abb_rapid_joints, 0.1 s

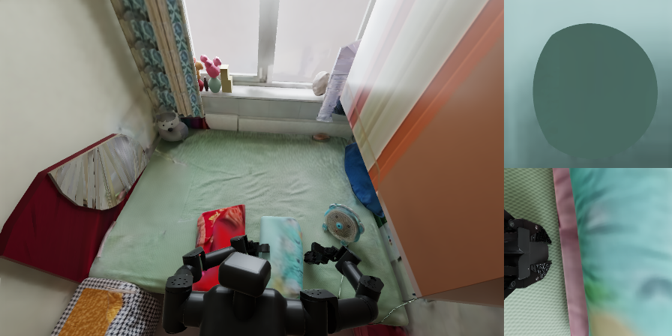R joints -31 -63 65 -68 -21 -11 47, 370 -365 32, 11 53 -84, 98 -21 0, 0. L joints -39 16 -75 -82 4 45 -38, 356 -75 1, 0 -44 -90, -100 0 0, 82. Camera -72 -18 1429, 65 3 -76, 7 -100 1
T_ROB_R: MoveAbsJ [-30.5,-63.4,64.9,-67.9,-21.5,-11.3,47.5], vmax, fine, tool0;
T_ROB_R: g_MoveTo 0.0;
T_ROB_L: MoveAbsJ [-39.2,16.1,-75.5,-81.7,4.0,45.1,-37.8], vmax, fine, tool0;
T_ROB_L: g_MoveTo 82.4;

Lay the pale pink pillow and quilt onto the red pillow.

T_ROB_R: MoveAbsJ [-31.0,-60.9,64.7,-61.0,-21.2,-17.5,50.0], vmax, fine, tool0;
T_ROB_L: MoveAbsJ [-38.9,16.6,-75.0,-82.1,4.3,45.0,-37.4], vmax, fine, tool0;
